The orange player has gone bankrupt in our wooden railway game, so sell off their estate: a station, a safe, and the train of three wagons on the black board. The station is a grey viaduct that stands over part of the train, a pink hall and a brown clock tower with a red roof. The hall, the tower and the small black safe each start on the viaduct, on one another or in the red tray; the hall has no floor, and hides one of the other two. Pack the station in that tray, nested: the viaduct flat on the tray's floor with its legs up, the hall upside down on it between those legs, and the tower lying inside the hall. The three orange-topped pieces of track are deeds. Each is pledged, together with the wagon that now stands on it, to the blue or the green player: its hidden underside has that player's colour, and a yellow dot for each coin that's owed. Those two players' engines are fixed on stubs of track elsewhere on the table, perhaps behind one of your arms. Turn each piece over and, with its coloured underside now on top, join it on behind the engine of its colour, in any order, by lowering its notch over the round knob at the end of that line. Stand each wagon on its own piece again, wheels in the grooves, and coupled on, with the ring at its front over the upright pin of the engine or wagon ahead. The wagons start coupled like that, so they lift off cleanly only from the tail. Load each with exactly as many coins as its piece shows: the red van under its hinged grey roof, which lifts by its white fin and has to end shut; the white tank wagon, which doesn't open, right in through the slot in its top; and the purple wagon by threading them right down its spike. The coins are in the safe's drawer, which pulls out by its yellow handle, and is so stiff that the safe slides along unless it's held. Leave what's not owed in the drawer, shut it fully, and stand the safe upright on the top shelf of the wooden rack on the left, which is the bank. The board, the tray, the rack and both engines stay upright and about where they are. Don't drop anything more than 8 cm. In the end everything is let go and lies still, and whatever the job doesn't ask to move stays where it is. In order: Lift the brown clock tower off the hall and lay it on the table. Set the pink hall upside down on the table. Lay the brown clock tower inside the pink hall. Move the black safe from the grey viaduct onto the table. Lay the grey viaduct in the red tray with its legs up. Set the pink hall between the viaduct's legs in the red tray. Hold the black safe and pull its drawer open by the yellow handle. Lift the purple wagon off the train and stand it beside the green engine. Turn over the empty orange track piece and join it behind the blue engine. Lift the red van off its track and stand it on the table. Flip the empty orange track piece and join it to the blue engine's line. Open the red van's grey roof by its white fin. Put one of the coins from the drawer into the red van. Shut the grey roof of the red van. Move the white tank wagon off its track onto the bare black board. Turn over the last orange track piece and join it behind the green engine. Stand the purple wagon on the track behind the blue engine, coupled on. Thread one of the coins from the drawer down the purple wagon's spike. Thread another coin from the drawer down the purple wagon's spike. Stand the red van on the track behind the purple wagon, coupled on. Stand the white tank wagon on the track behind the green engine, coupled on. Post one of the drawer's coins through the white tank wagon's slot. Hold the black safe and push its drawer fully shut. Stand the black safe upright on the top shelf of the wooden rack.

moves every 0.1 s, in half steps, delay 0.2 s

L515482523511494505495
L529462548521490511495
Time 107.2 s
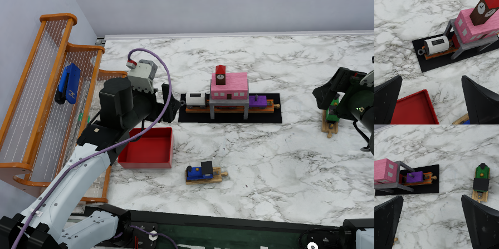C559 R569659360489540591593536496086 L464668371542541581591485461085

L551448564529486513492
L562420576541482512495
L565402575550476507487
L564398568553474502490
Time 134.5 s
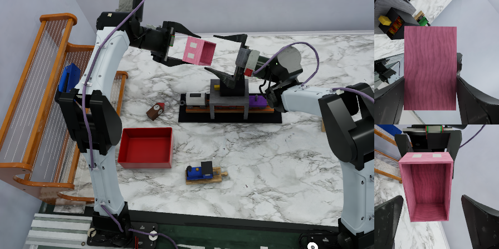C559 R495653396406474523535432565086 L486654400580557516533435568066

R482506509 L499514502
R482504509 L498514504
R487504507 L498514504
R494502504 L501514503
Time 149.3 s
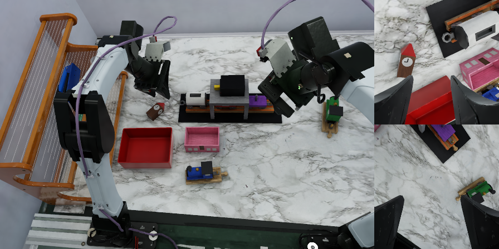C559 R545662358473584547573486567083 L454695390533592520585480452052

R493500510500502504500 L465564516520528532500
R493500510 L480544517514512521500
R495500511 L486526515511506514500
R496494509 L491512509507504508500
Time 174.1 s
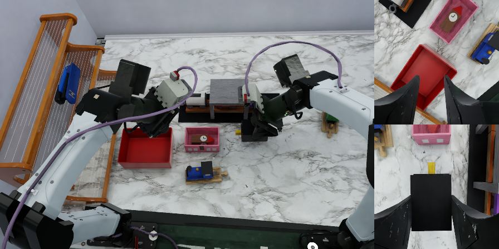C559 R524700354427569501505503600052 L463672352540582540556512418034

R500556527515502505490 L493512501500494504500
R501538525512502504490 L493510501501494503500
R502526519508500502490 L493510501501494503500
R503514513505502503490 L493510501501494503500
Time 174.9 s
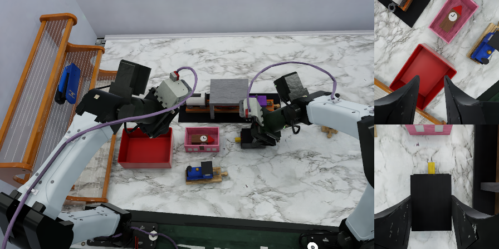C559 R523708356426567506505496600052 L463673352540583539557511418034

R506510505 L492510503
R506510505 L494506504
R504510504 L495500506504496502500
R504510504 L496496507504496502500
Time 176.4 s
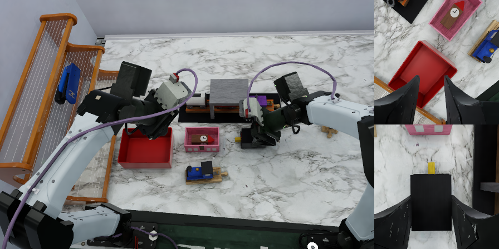C559 R523708356426567506505496600052 L462675352538584539558512419034

R505510503 L503496504
R506512501 L503496504
R506512501 L503496504
R506512501 L503496504
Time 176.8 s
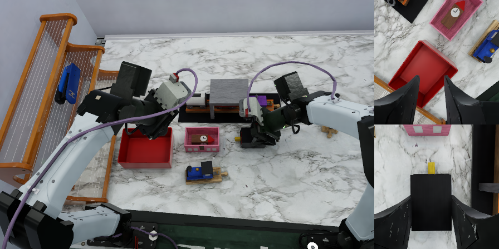C559 R523708357425566507505495600052 L462675352537584539558512420034

R506512501 L503496504
R506512501 L503496504
R504506497 L503496504
R501500494498500499490 L503496504
R501500494498500499519 L503496504
R503502495498500499519 L501496503
R503500495498500499518 L501496503
R502500496
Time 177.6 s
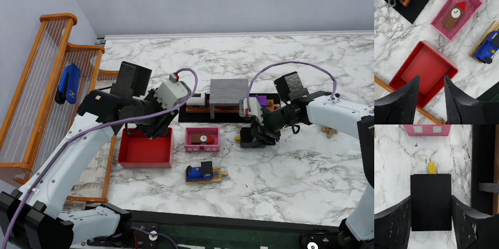C559 R523708357425566507505495600068 L462674352537584540558512420034

R502500496
R503500495
R503500495
R505476498500498500500
R511450501504496502500
R524428496
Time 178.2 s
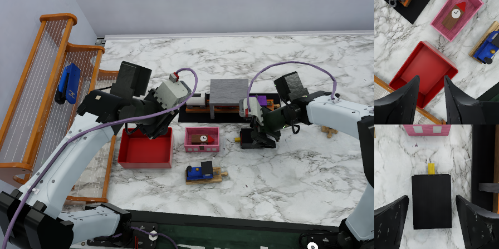C559 R523708357425566507505496600069 L462674352538584540558512420034

R536412496504498502500
R541416494500506491500
R542428492494516481500
R526454506496532471490
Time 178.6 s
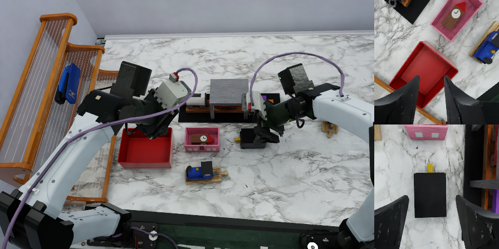C559 R526697358425566509505492600069 L462674352538584540558512420034

R517476520499546462490
R509496527503564459487
R510502534507576459494
R512494547518588469490
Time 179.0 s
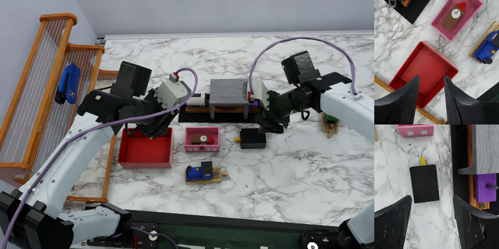C559 R527691359437575518517490598059 L462674352538584540558512420034

R514482556526596479494
R511478557533598492489
R511482553536596500493
R511486546538592510488
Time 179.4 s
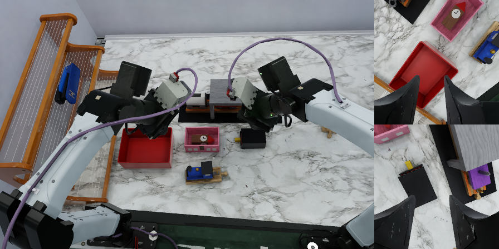C559 R525690364459580543548479585048 L462674352538584540558512420034

R508484542541590516492
R505480538546588525489
R502474537549588531493
R502480528554592543495
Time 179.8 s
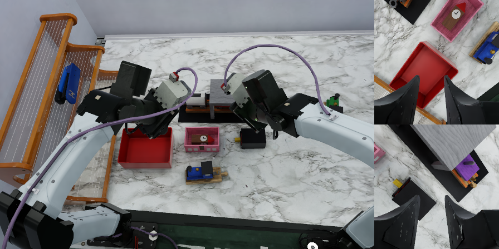C559 R523691366476572565574471560035 L462674353538583540558512420034

R503488521559596552500
R508496515562594560500
R512498513562590565500
R513504540550568552500
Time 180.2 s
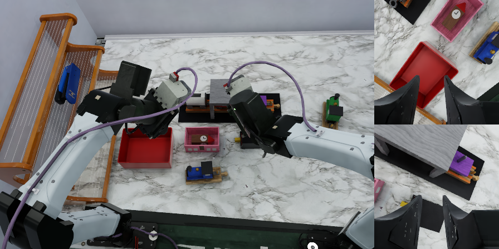C559 R520692366492554584594477524030 L462674353538583540558512420034

R514510565537548539500
R517504560524532523500
R519496543518522513500
R521494522512518508500
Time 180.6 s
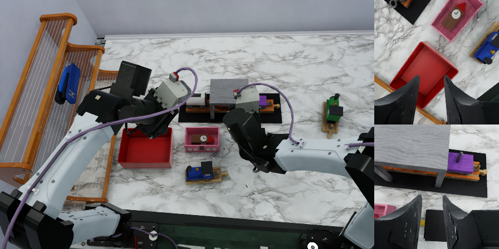C559 R518695371502539592600494501030 L462674353538583540558512420034

R519500507508514506500
R519506503505512503500
R519508503505512503500
R521508502504512500500
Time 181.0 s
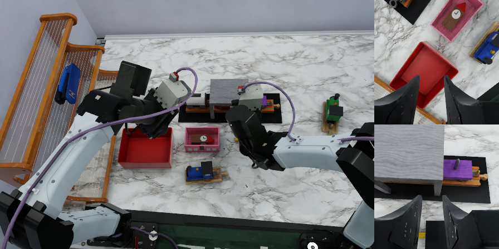C559 R519694373503536593600498498030 L462674353538583540558512420034

R521510502503512499500
R522512500504512497500
R522512500502512496500
R522512500502512496500
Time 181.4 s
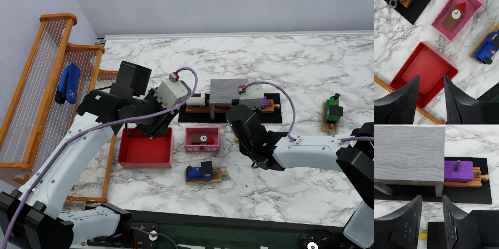C559 R519694374503536593600500497030 L462674353538583540558512420034

R522512500502512496500
R522512500502510496500
R522512500502510496500
R522512500502510496500
R522512500502510496500
R522512500502510496500
R526518502503514495500
R530520504501518494500
R528522507501520494500
R523518507500516496500
R517510506502514496500
R513504506501510498500
